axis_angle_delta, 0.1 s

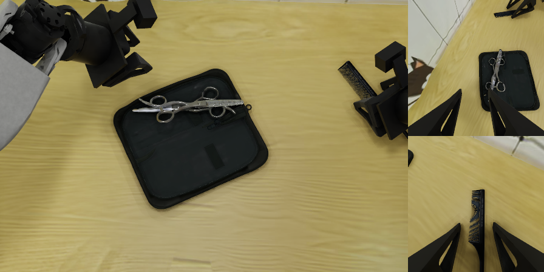R 591 -256 13, 49 42 -77, 61 -79 -5, 58. L 602 132 124, 24 -56 -79, -92 -40 0, 48. Camera 161 18 1003, 33 1 -94, 3 -100 0

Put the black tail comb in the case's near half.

right position: 0.3 0.8 0.0; rotation: 0.56 -0.60 0.57 1.6; gripper: 5.8
left position: 0.0 0.0 0.0; rotation: 0.24 0.07 -0.97 0.1; gripper: 5.0
